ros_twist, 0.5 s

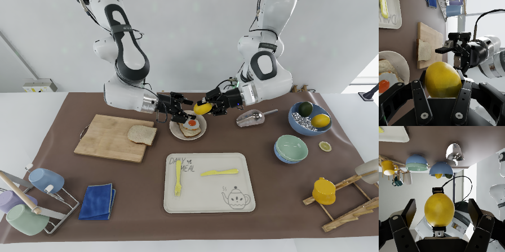R 480 3 220, -9 91 -40, -99 -11 -1, 81. L 482 35 236, 5 -93 -36, -2 -36 93, 56. Camera 981 -35 795, -59 3 -81, 3 100 1

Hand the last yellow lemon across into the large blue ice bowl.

right_twist: {linear: {x: -0.025, y: -0.282, z: -0.086}, angular: {x: -0.09, y: -1.10, z: 0.32}}
right_gripper: {position: 0.050}
left_twist: {linear: {x: -0.021, y: 0.293, z: 0.006}, angular: {x: 0.66, y: -0.19, z: -0.56}}
left_gripper: {position: 0.016}
